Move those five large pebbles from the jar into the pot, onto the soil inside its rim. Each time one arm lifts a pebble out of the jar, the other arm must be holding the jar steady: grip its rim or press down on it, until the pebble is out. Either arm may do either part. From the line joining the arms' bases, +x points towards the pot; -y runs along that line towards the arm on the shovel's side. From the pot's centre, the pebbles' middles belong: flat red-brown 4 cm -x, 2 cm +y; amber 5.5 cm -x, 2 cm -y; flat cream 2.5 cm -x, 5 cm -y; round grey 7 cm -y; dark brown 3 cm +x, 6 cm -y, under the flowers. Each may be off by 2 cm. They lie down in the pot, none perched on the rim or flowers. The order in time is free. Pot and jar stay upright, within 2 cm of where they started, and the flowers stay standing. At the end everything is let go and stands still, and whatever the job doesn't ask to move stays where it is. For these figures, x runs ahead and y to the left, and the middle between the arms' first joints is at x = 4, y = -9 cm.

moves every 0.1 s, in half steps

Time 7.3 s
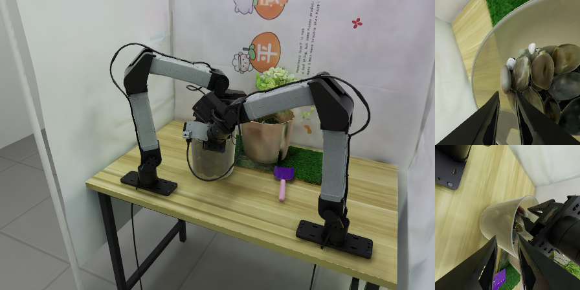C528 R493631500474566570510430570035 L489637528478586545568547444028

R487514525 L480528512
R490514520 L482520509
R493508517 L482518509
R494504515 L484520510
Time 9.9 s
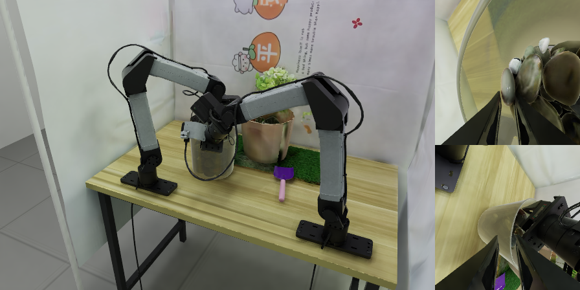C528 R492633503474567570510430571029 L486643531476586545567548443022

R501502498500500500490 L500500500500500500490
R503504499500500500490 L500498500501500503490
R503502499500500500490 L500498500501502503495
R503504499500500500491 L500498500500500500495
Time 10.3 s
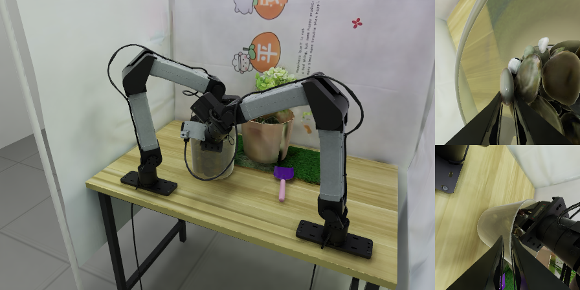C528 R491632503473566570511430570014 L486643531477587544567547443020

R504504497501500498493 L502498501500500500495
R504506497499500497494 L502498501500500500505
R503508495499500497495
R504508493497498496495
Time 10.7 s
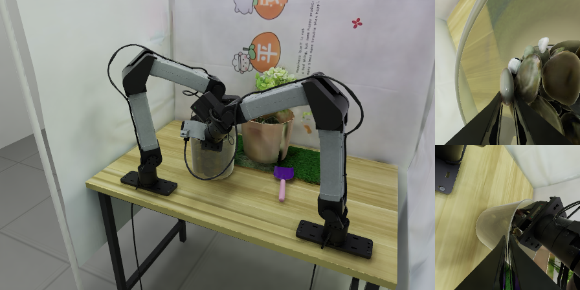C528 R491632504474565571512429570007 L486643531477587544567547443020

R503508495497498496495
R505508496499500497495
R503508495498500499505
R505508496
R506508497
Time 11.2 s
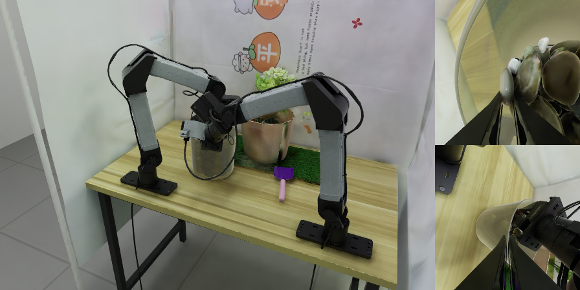C528 R491632504474565571512429569007 L486643531476587544567547443020

R504508497
R504508497
R504508497
R504508497
R504508497
R504506497
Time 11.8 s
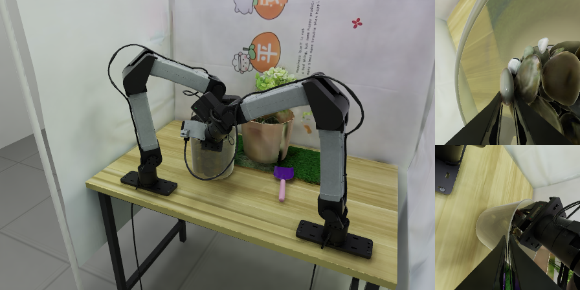C528 R491632504473565571512429569007 L486643531476587544567547443020

R503506499
R503504499
R503504499
R501504498
R501504498
R503504499
R503504499
R503504499
R501504498
R501504498
R503504499 L503488495
R503504499 L506476489
R503504499 L516454479499508502500
R501504498 L525440470498514504500
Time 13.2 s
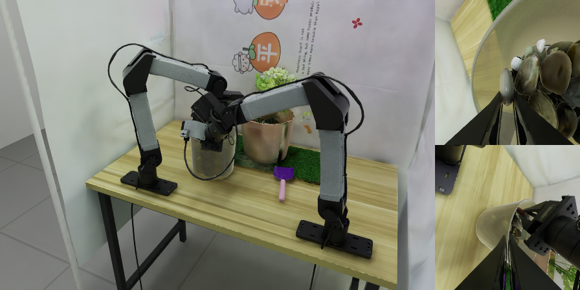C528 R491632504473565571512429569007 L487637530476586544565548441020

R501504498 L545430474495528506500
R503504499 L560428484493536510500
R503504499 L571434494490546515500
R503504499 L573442498488552519500
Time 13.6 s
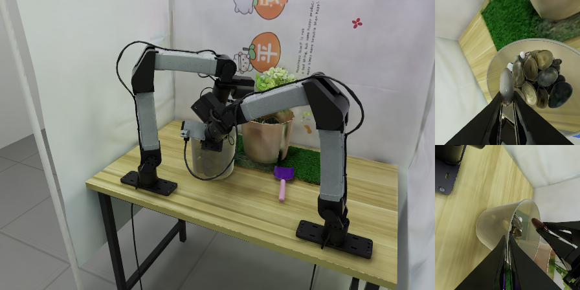C528 R491632504473565571512429569007 L497624528479587544553548430020

R501504498 L575452503488556519500
R501504498 L577458504490558515500
R503504499 L576462506491562513500
R503504499 L572466504492562511500
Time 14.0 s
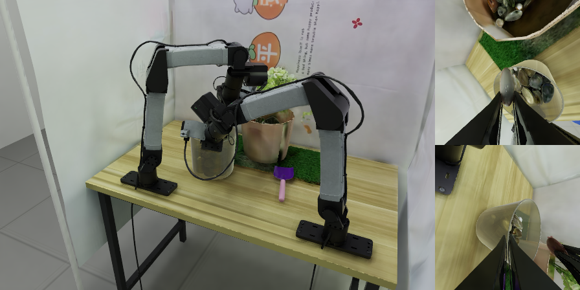C528 R491632504473565571512429569007 L510616531488588545531546417020

R503504499 L570472505493564514500
R501504498 L566476503494564515500
R501504498 L563482504496562516500
R501504498 L561486505499562515500
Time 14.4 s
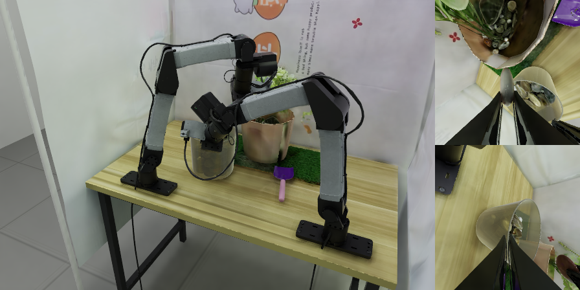C528 R491632504473565571512429569007 L522611532498589545504545411020

R503504499 L557490503502562514500
R503504499 L555492504502562513500
R503504499 L555492504505560507500
R501504498 L551494502507560504500
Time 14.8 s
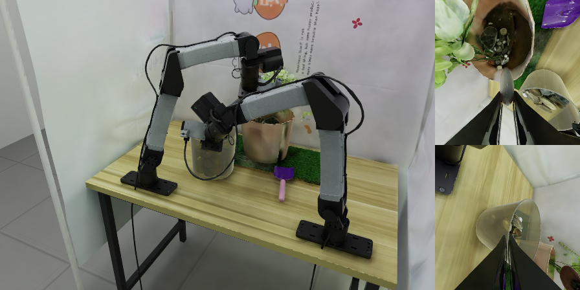C528 R491632504473565571512429569007 L531609534509588547477547415020

R501504498 L543498500509556505500
R503504499 L530500498510552507500
R503504499 L518504496510550516500
R503504499 L514498494508548520500
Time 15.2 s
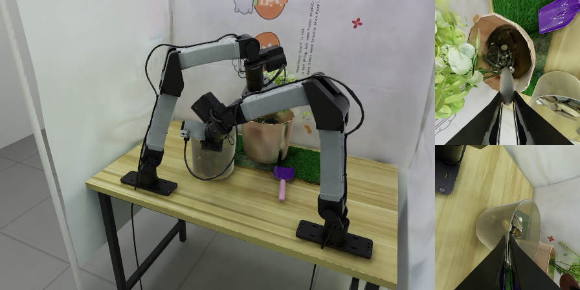C528 R491632504473565571512429569007 L538610534518586547456550426020

R501504498 L510496494505538516500
R501504498 L516496495505540516500
R501504498 L518502496506542519500
R503504499 L516506495504536518500
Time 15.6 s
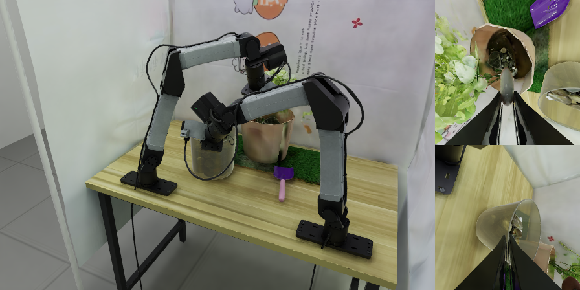C528 R491632504473565571513429569007 L540609534520586547439548437020

R503504499 L515508497503538520500
R503504499 L515506497505542521500
R501504498 L511506497507548522500
R501504498 L509508496508550524500
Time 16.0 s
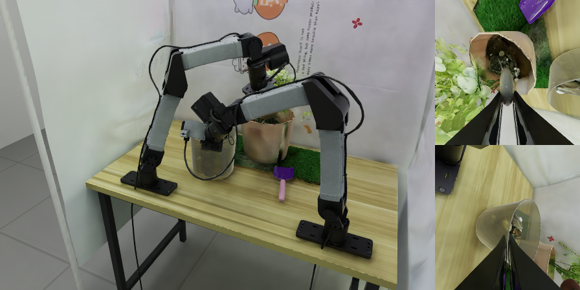C528 R491632504473565571513429569007 L541609534520586546423543453020

R501504498 L506508497504538518500
R503504499 L506506497502524510500
R503504499 L506506497500512504500
R503504499 L507506495499508502500
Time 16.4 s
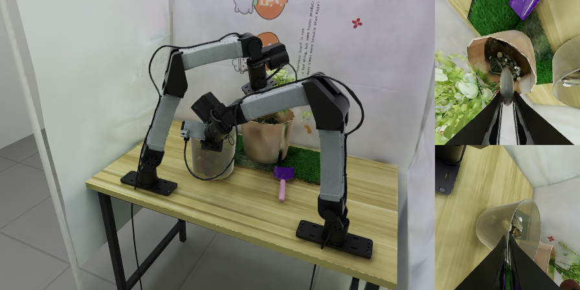C528 R491632504473565571513429569007 L541609534520587545416539463020

R503504499 L507506495
R501504498 L507506495
R501504498 L505506496
R501504498 L502506496
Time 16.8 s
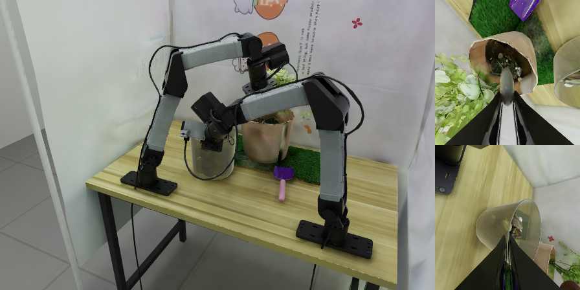C528 R491632504473565571513429569007 L542609534522587545415540464020

R503504499 L502506496
R503504499 L501506498
R503504499 L500506500
R501504498 L498506499
R501504498 L498506499
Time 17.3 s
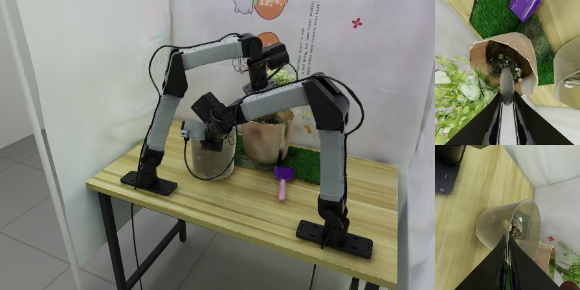C528 R491632504473565571513429569007 L542609534522587544415539464020

R501504498 L498504499
R503504499
R503504499
R503504499 L496506503496514507500
R501504498 L495510506492528511500
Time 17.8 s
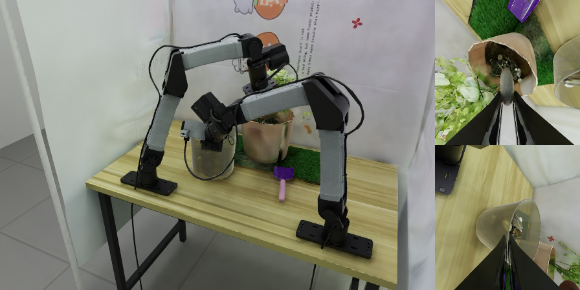C528 R491632504473565571513429569007 L542610534522588543414538467020

R501504498 L493512510489540517500
R503504499 L490512511486546518500
R503504499 L492512507485550519500
R503504499 L492510503485552519500
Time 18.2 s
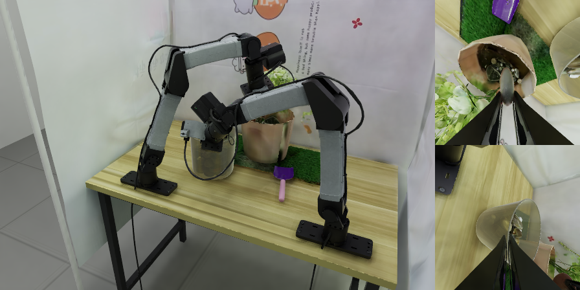C528 R491632504473565571513429569007 L540613537519593533405526482020

R501504498 L499506502485552517500
R501504498 L501502503486550513500
R503504499 L506512505490538506500
R503504499 L508524506493524501500
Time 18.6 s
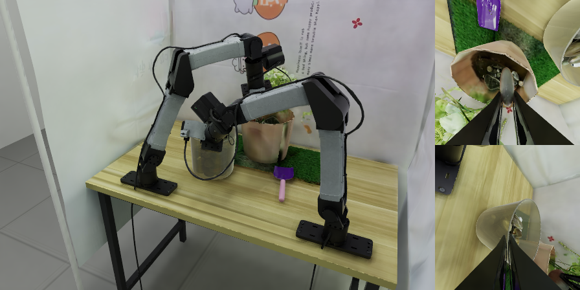C528 R491632504473565571513429569007 L540617538518596523402518501020

R503504499 L509536505496514498500
R501504498 L504544505497508501500
R501504498 L500536504
R503504499 L501524507
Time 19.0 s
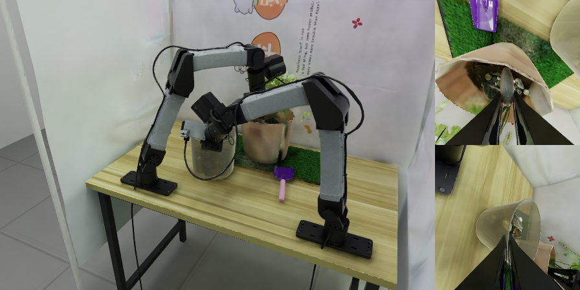C528 R491632504473565571513429569007 L542626539517596521401517505020

R503504499 L497512505
R503504499 L497506505
R501504498 L498502504
R501504498 L498502504
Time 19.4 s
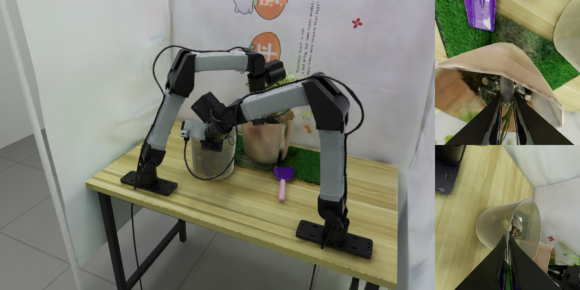C528 R491632504473565571513429569007 L543630540517596521401516505020

R501504498 L497496501
R503504499 L496494503
R503504499 L500494504
R503504499 L500498504
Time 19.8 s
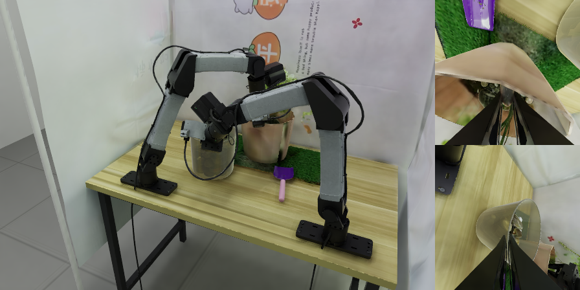C528 R491632504473565571513429569007 L543632541517596521402516505020

R503504499 L500500504
R501504498 L497496501
R501504498 L497492501
R501504498 L497490501
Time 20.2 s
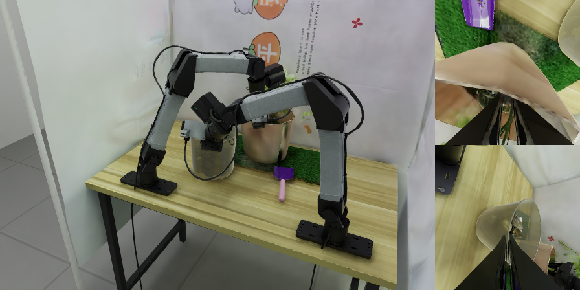C528 R491632504473565571513429569007 L543634541517596521402517505020

R503504499 L497490501
R503504499 L497490501
R503504499 L497490501
R503504499 L497490501
R501504498 L497488501
R501504498 L498488499
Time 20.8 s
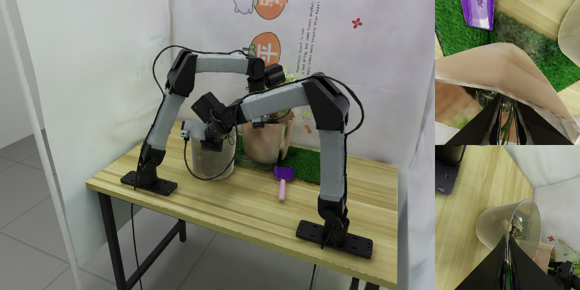C528 R491632504473565571513429569007 L543634541517596520402517505020

R503504499 L498488499
R503504499 L498488499
R503504499 L500488500
R501504498 L500490500
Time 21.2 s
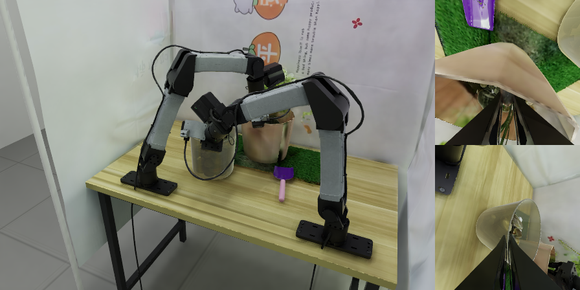C528 R491632504473565571513429569007 L543633541518596520402518505020

R501504498 L500494500
R501504498
R503504499
R503504499
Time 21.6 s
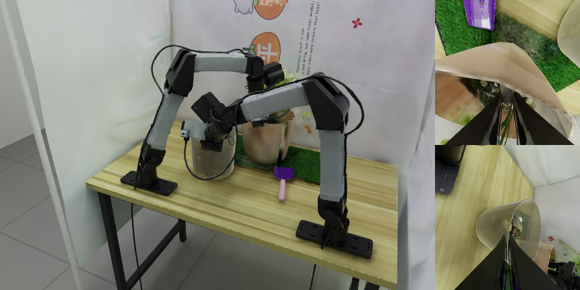C528 R491632504473565571513429569007 L543632541519596520402518505020

R503504499 L500500500500498500514
R503504499 L500500500500498500506
R501504498
R501504498
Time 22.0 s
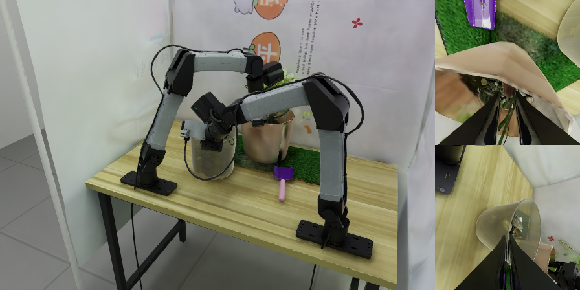C528 R491632504473565571513429569007 L543632541519596521402518505026

R503504499 L502504501
R503504499
R501504498
R501504498
R503504499
R503504499
R503504499
R501504498
R501504498
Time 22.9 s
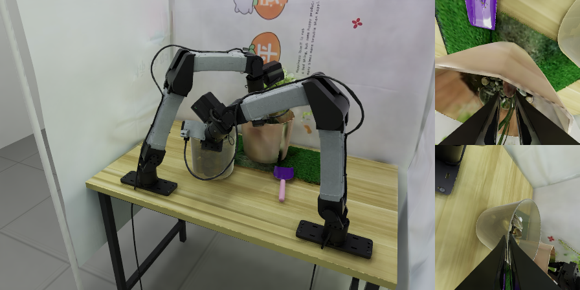C528 R491632504473565571513429569007 L543632541519596521402519505026

R503504499 L500504500
R503504499 L500506500
R503504499 L500506500
R501504498 L500506500
R501504498 L500506500
R503504499 L500506500
R503504499 L500506500
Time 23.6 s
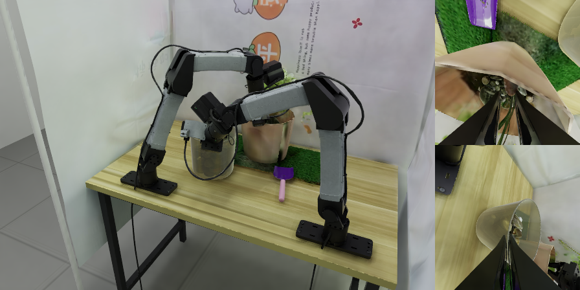C528 R491632504473565571513429569007 L543631541520596521402519505026

R501504498 L495482493
R501504498 L490458488
R503504499 L476428481
R503504499 L465410473
